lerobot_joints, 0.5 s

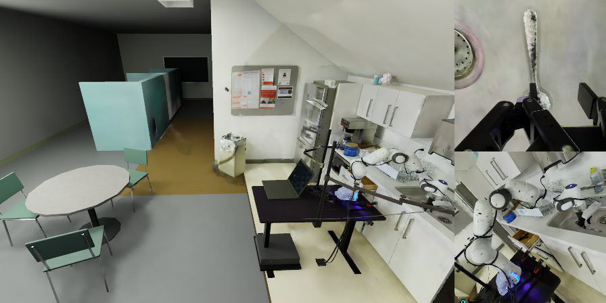R joints -17 45 -7 -97 17 142 -116, 622 -254 665, 4 6 -100, -98 19 -3, 49. Camera -1380 -1827 2036, 4 91 -41, 100 -4 0
{"j1.pos": -16.5, "j2.pos": 44.6, "j3.pos": -7.2, "j4.pos": -97.5, "j5.pos": 17.5, "j6.pos": 141.6, "j7.pos": -116.0, "grip.pos": 56}

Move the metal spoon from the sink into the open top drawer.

{"j1.pos": -17.3, "j2.pos": 50.9, "j3.pos": -6.8, "j4.pos": -88.9, "j5.pos": 17.1, "j6.pos": 139.4, "j7.pos": -116.8, "grip.pos": 56}
